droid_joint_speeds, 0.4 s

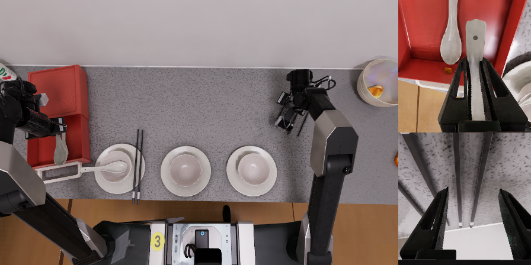R joints 2 137 -112 40 -9 -150, 504 -337 34, 31 -16 -94, 48 88 1, 51. L joints 20 118 -107 67 4 6, 352 475 137, 7 13 -99, 27 -96 -11, 14. Camera 151 11 843, 28 0 -96, 1 -100 1

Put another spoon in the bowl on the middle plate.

[0.00, 0.04, 0.11, -0.14, 0.00, 0.00, 0.46, -0.93, -0.31, 0.54, -0.18, 0.41, -1.10, 1.00]
